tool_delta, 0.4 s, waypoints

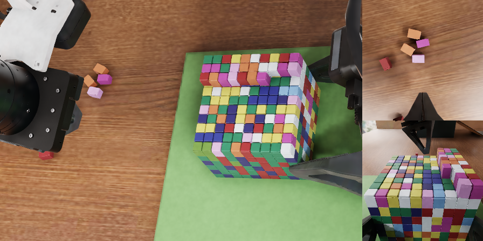R -151 670 336, -98 14 17, 17 0 99, 81. L -368 670 379, 11 96 26, 93 -1 -38, 0. Camera 698, -33 83 44, 93 37 0

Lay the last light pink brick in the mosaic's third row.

R501500500501500501498 L525496497501509501500
